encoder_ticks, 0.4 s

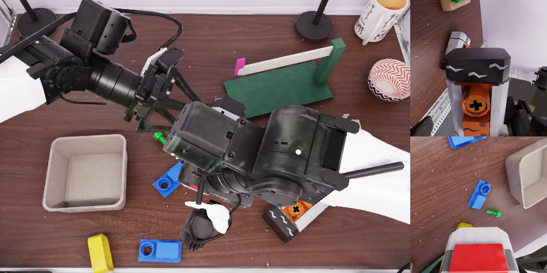R joints 69 107 107 -68 7 -94, 169 -1 225, 25 31 -92, 27 89 37, 60. L joints -36 104 87 -36 59 -41, 264 33 247, -25 -88 -41, -10 -39 91, 94. Camera 3 0 723, 43 0 -90, 0 -100 0
2838,3265,3270,1276,2127,982,60,1642,3228,3039,1633,2724,1576,94

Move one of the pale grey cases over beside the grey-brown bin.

2838,3268,3274,1288,2132,981,19,1642,3228,3039,1633,2731,1576,94
